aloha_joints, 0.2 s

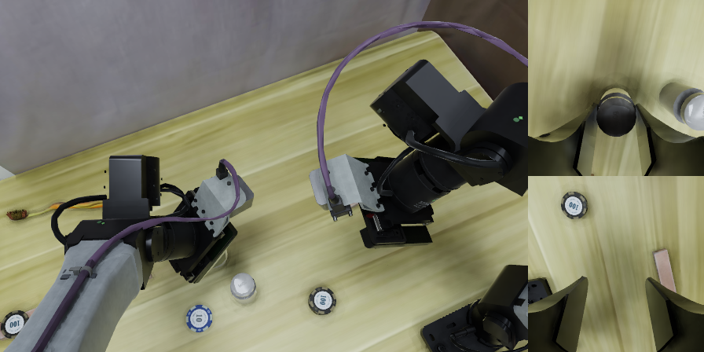R joints 23 66 54 -61 -24 -52, 182 -135 139, 10 48 -87, 98 -20 0, 60. L joints -22 93 50 -25 35 48, 266 72 43, 7 -64 -77, -98 -20 8, 38. Camera 56 80 702, 40 -18 -90, -41 -91 0
[-0.380, 1.622, 0.872, -0.443, 0.604, 0.838, 0.44, 0.401, 1.149, 0.943, -1.056, -0.418, -0.900, 0.69]

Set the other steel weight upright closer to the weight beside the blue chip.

[-0.390, 1.585, 0.876, -0.390, 0.632, 0.841, 0.23, 0.290, 1.204, 1.049, -1.191, -0.294, -0.892, 0.69]
